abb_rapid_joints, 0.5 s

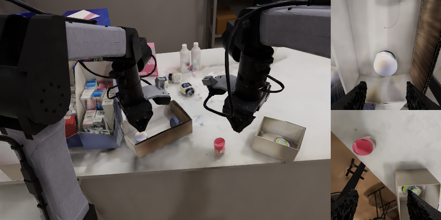R joints 25 106 89 -72 0 -38, 316 -83 127, 1 0 -100, 88 -47 1, 59. L joints -7 105 77 -64 0 45, 322 193 81, -3 0 -100, -79 -61 3, 47. Camera -89 0 549, 70 19 -69, 17 -98 -9
T_ROB_R: MoveAbsJ [24.8,106.2,89.1,-72.0,0.2,-37.6], vmax, fine, tool0;
T_ROB_R: g_MoveTo 59.4;
T_ROB_L: MoveAbsJ [-6.8,105.0,77.3,-63.9,0.3,45.4], vmax, fine, tool0;
T_ROB_L: g_MoveTo 47.2;

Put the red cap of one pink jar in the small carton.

T_ROB_R: MoveAbsJ [31.6,109.9,90.6,-70.7,0.3,-25.9], vmax, fine, tool0;
T_ROB_R: g_MoveTo 59.5;
T_ROB_L: MoveAbsJ [-7.1,102.0,82.4,-70.1,0.3,45.1], vmax, fine, tool0;
T_ROB_L: g_MoveTo 51.4;
